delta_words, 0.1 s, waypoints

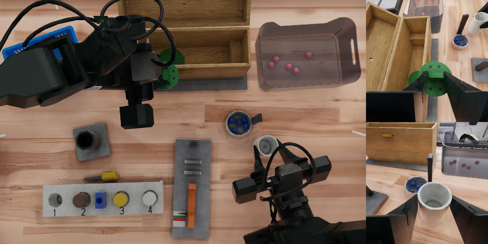R 167 800 32, -25 45 86, 96 2 26, 42. L -40 714 162, 66 73 13, 9 10 -99, 22. Camera 858, 0 99 11, 100 0 0

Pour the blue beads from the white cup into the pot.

R right 5 down 5 away 2 tipaway 1 ccw 2 tipright 1 close 42 L tipaway 0 close 22
